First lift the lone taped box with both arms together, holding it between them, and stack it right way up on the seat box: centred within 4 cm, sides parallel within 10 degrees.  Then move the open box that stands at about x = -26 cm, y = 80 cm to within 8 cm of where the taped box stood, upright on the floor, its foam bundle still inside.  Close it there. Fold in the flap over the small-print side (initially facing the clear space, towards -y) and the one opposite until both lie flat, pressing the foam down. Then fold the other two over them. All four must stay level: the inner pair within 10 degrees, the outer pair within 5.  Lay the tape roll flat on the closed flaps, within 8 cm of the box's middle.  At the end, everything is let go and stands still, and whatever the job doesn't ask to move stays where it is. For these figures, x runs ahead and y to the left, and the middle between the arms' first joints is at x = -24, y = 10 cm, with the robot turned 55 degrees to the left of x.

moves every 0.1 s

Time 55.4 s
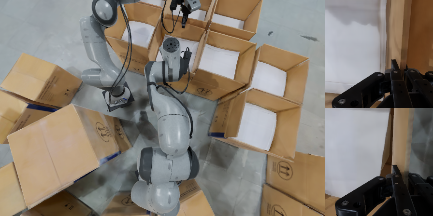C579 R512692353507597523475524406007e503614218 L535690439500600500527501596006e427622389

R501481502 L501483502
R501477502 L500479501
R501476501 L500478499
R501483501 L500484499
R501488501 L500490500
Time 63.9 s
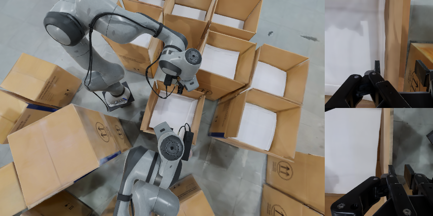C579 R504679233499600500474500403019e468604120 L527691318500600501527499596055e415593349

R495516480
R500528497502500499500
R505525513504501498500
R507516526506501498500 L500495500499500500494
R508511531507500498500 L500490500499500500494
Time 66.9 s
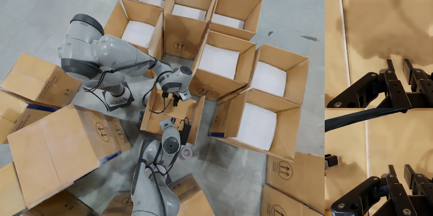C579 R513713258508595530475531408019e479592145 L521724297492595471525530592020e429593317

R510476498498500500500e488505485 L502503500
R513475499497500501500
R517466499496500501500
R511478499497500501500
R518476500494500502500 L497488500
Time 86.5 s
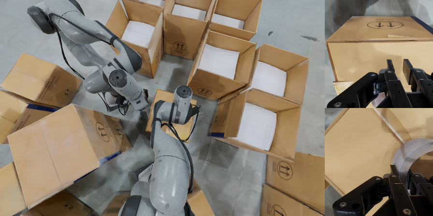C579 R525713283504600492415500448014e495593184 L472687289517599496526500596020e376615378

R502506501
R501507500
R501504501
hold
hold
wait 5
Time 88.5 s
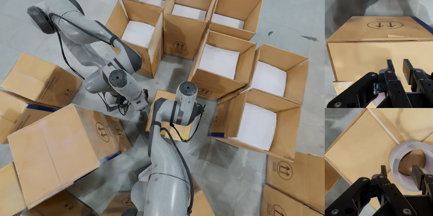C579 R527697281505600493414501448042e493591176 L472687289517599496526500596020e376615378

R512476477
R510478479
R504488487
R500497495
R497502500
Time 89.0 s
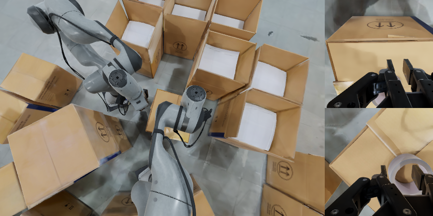C579 R531689273505600493415500448042e491590168 L472687289517599496526500596020e376615378

hold
R499498500
R499498499
R498499499
R498499499
R498499499
R498499499
R499499499
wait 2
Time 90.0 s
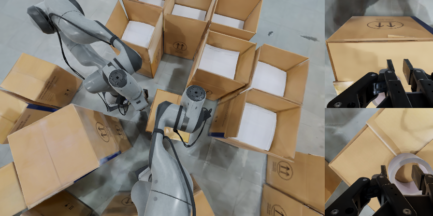C579 R531689274505600493414500448042e491590168 L472687289517599496526500596020e376615378

hold
hold
hold
hold
hold
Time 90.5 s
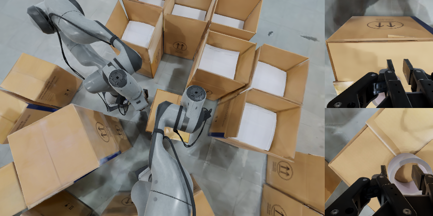C579 R531689273504600493415500448042e491590168 L472687289517599496526500596020e376615378

hold
hold
hold
hold
hold
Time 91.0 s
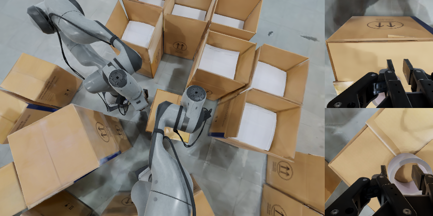C579 R531689273504600493415500448042e491590168 L472687289517599496526500596020e376615378

done
